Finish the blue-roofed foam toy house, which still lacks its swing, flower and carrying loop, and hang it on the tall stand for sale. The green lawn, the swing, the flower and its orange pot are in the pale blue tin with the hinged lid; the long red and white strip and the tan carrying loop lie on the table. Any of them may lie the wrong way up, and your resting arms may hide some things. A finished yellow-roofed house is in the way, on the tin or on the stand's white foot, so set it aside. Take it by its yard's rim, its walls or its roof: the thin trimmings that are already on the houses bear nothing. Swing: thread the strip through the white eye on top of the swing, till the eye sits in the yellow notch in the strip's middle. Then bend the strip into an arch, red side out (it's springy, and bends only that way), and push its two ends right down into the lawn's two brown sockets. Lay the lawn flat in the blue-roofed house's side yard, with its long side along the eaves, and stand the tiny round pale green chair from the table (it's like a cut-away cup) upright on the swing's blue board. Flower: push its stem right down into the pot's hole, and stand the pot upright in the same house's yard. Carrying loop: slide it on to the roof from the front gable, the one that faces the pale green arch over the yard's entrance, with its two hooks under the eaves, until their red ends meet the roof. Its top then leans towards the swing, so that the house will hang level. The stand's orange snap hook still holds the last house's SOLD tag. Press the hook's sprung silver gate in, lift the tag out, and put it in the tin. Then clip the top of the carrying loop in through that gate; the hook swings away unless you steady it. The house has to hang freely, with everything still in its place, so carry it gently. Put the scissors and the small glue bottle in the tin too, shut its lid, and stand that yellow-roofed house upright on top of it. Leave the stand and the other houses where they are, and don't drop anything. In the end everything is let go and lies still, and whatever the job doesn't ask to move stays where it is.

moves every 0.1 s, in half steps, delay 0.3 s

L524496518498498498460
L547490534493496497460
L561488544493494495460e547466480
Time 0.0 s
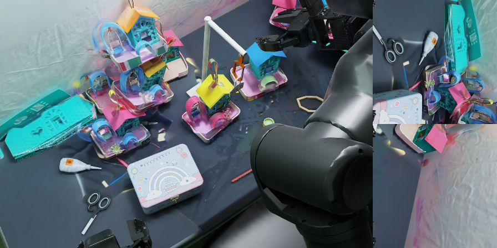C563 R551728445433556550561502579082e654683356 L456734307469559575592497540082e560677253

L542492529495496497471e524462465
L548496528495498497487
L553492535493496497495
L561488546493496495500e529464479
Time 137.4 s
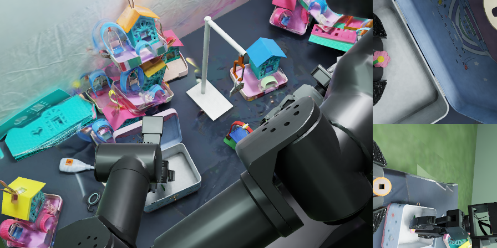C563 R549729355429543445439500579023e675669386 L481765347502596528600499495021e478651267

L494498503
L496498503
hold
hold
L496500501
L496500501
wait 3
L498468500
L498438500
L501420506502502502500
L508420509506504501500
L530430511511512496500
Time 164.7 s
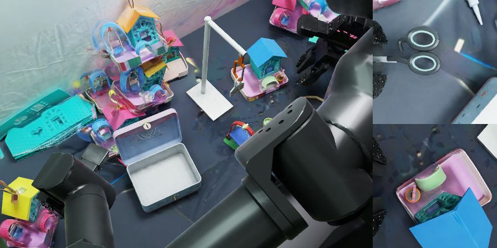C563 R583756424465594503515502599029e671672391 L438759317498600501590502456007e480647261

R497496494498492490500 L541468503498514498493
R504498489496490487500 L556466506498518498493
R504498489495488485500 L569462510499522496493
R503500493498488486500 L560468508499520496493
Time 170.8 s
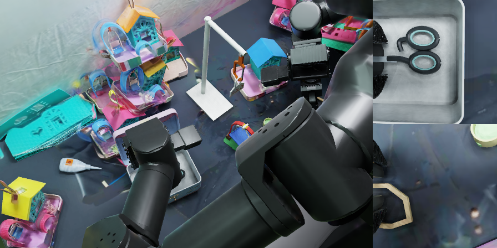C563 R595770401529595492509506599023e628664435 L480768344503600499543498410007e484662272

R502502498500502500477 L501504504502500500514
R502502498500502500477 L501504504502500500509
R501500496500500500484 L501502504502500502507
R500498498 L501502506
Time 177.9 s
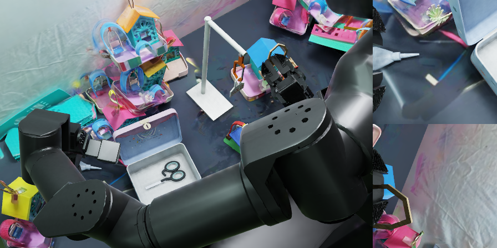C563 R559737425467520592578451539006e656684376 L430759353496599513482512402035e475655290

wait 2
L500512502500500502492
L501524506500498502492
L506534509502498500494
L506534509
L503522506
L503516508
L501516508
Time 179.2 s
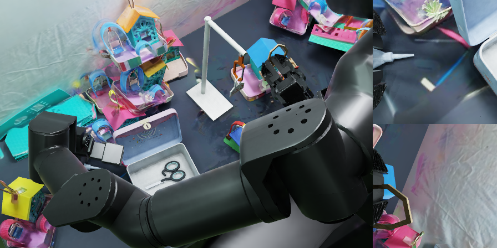C563 R559737425467520592578450539006e656684376 L430766355495599513483512402029e476658295

L503510508
L503512508
L503512506
L503506504
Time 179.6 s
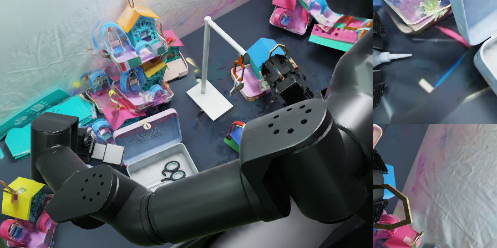C563 R559737425467520592578450539006e656684376 L430768355495599513483512402029e477659297

L501502504
L501502504
L503502504502500500471
L503500504502500500471
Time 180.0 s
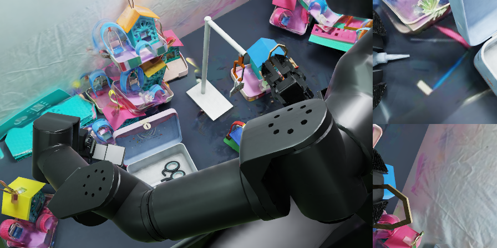C563 R559737425467520592578450539006e656684376 L431770355495599513483512402029e477659298

L503500504502500500479
L500502502502500500482
L500502502502500500482
L502502502502500500482
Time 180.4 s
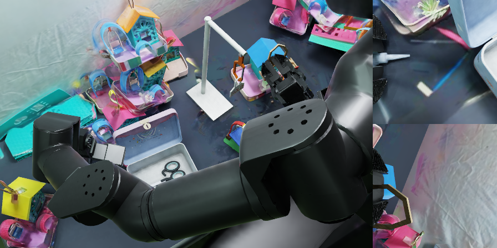C563 R559737425467520592578450539006e656684376 L431770356495599513483512402018e477659298

hold
hold
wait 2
L499480496
L501458492
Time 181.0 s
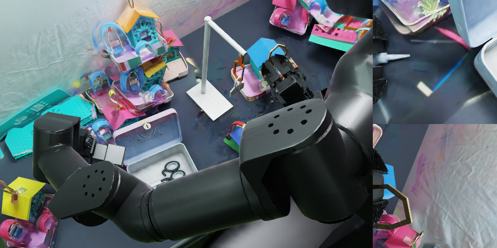C563 R559737425467520592578450539006e656684376 L431770356495599513483512402018e477659297

L497438472
L504432463498496500490
L517446448498490500490
L531460444498488500490
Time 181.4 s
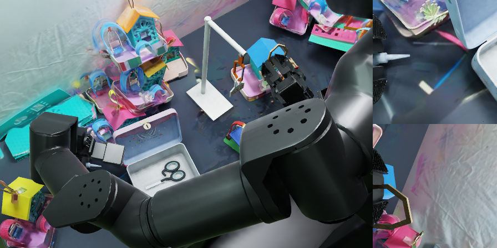C563 R559737425467520592578450539006e656684376 L431764355495599515483514402018e476657292

L536472437498488498490
L538474440498486498490
L542476438498484500490
L546476439498484500490
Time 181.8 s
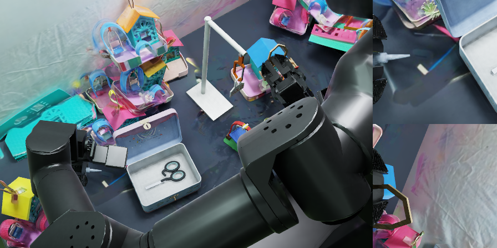C563 R559737425467520592578450539006e656684376 L435754346494599514490514401018e476652275

L556480451498480498490
L565482468498476498490e518468450
L568486474498478498490
L569488478498478498490
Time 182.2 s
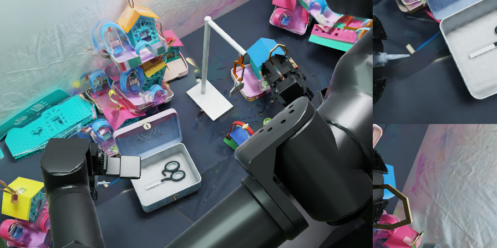C563 R559737425467520592578450539006e656684376 L443749335492599513502513401018e479644260

L573490485498476500490
L578490492500476498490
L581496496497476496490
L578498505498474498490
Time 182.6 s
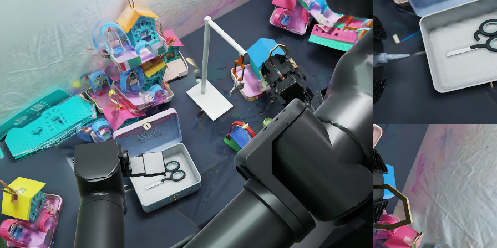C563 R559737425467520592578450539006e656684376 L457745331489599512522514403018e482639253

L575500511500478498490
L569506524499482496490
L561512538498482498490
L559512546500484498490e529590536
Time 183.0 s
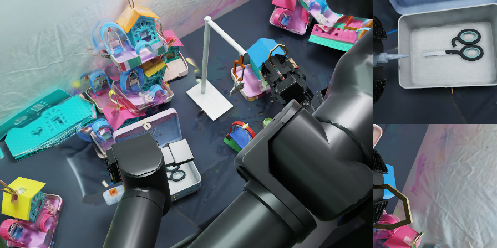C563 R559737425467520592578450539006e656684376 L469744332487599510537514408018e483642252

L540508532502490498490
L528508523500492498490
L522508522498492498490
L527508526500492498490
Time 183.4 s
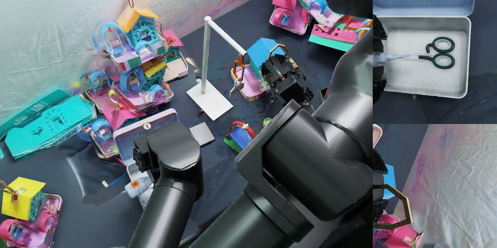C563 R559737425467520592578450539006e656684376 L481746339487599509548514413018e487655257

L520506519498492498490
L517506515
L513506514500496500490
L510504508
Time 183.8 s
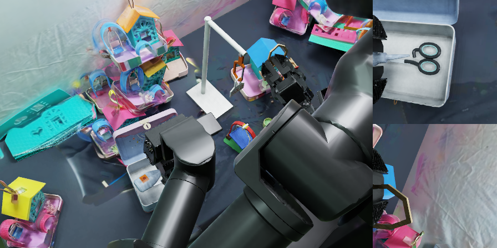C563 R559737425467520592578450539006e656684376 L485747344487599508553514416018e490662261

L511504506
L509504505498498498490
L509504505
L507502505498496500490
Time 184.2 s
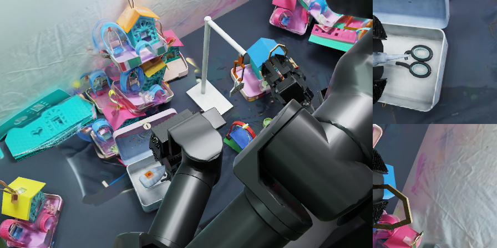C563 R559737425467520592578450539006e656684376 L487748347487599508555514418018e491666265

L507502505
L507502503
hold
hold
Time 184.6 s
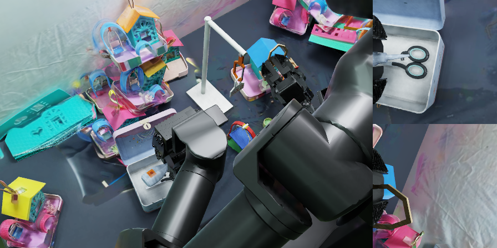C563 R559737425467520592578450539006e656684376 L489748348486599508556514419018e492668266

hold
hold
hold
hold
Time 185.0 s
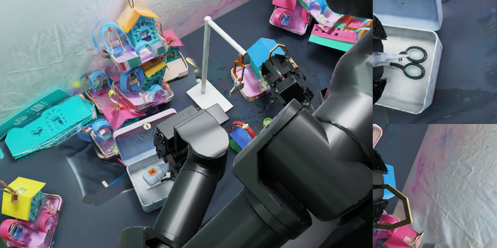C563 R559737425467520592578450539006e656684376 L489748349486599507556514419018e492669267

L500524498
L500546498
L500556500
L498548502
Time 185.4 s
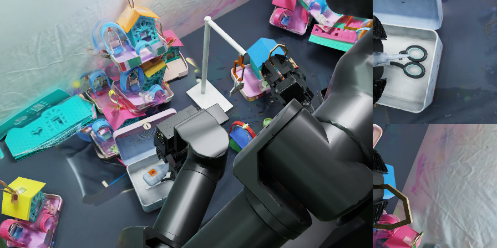C563 R559737425467520592578450539006e656684376 L489749348486599507557513419018e492669267

L498536502
L497528505
L497524505
L497520505
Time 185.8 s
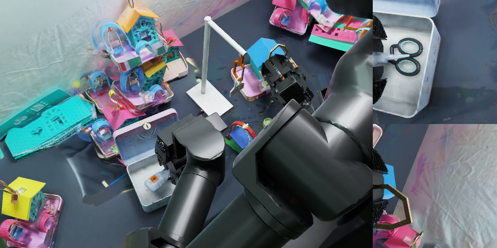C563 R559737425467520592578450539006e656684376 L489759347487599506557512419018e495671268

L498516502
L499514504
L499510504
L497508505
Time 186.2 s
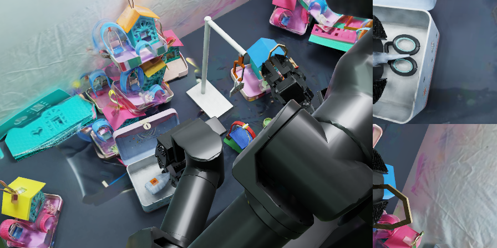C563 R559737425467520592578450539006e656684376 L489763347487599506557512419018e496673269

L497510505
L497510505
L499510504
L499504504
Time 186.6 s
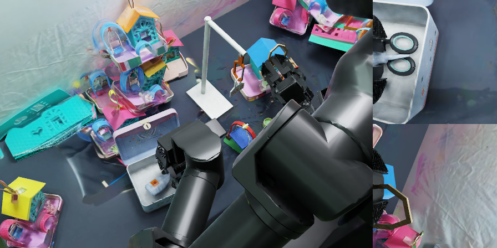C563 R559737425467520592578450539006e656684376 L489765347487599506557512419018e496673269

L499502504
L499500504502500500514
L499500504502500500509
L497500505502500500507
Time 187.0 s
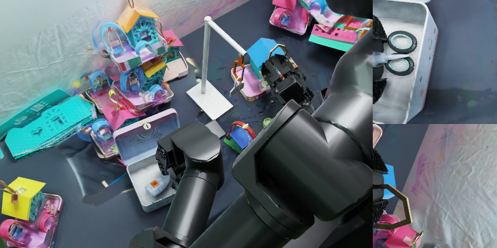C563 R559737425467520592578450539006e656684376 L489767347487599506557512419018e497674269

L497500505
L497500505
L497498505
L497498505
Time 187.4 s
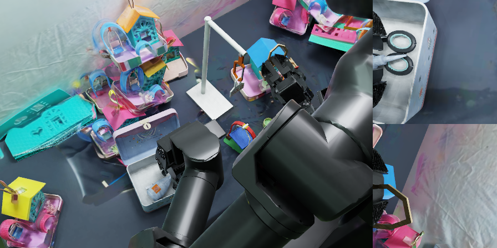C563 R559737425467520592578450539006e656684376 L489767347488599506557512419025e497674269

L496500503
L497500505
L496498503
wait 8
L502480500
L504458499
L507436495
L509424494
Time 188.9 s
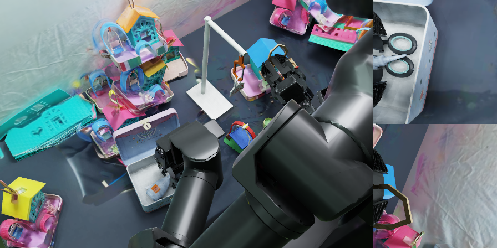C563 R559737425467520592578450539006e656684376 L489765348487599507557513419025e496673269

L518434499505498493511
L527448501512496488511
L537468502519492480508
L544480507524490475500
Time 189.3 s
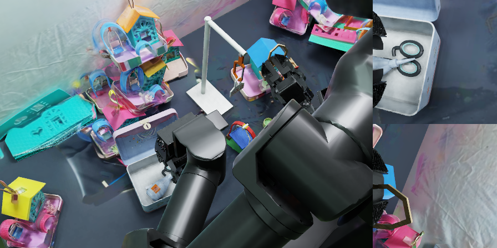C563 R559737425467520592578450539006e656684376 L490754348488599508557513419026e494670266

L548488506524490473500
L545492504524490475500
L545494504526490475500
L545496502524492473500
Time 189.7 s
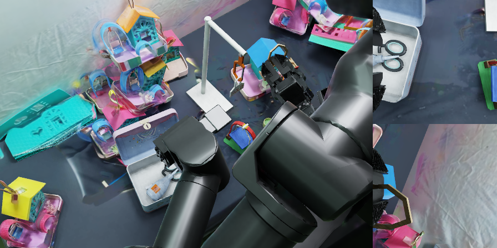C563 R559737425467520592578450539006e656684376 L498747350501597522563516424035e495665258

L545498502524492473500
L543500501524490475500e539484457
L544506498522490474500e544492460
L545510500524488473500
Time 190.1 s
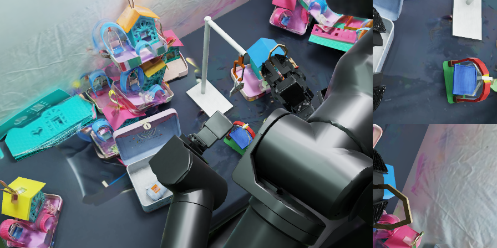C563 R559737425467520592578450539006e656684376 L508745353517589541570518431035e500660248

L543516503524488473500
L545520500524490473500
L545522502524490473500
L545526502524490473500
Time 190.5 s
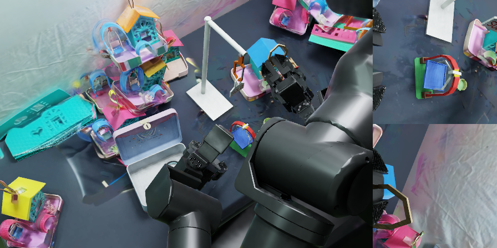C563 R559737425467520592578450539006e656684376 L517745355529576559578517440035e507659241

L547528504524490473500
L547528504524490473500
L527518503513494483500
L525518502510496486500
